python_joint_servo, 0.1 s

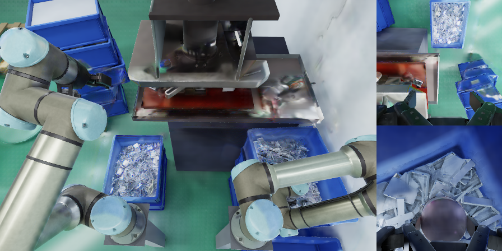R joints 9 -14 143 -220 -90 -61, 174 -492 -414, 0 0 -100, 34 94 0, 75. L joints 73 -127 112 -104 -82 -14, 371 319 308, 49 1 -87, -2 100 1, 88. Camera -114 -21 837, 53 3 -85, 3 -100 -2
right.servo_j([0.154, -0.239, 2.490, -3.838, -1.576, -1.059])
right.gripper.move(0.075)
left.servo_j([1.282, -2.222, 1.958, -1.808, -1.426, -0.252])
left.gripper.move(0.088)

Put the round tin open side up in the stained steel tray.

right.servo_j([0.155, -0.238, 2.490, -3.841, -1.576, -1.058])
right.gripper.move(0.034)
left.gripper.move(0.084)
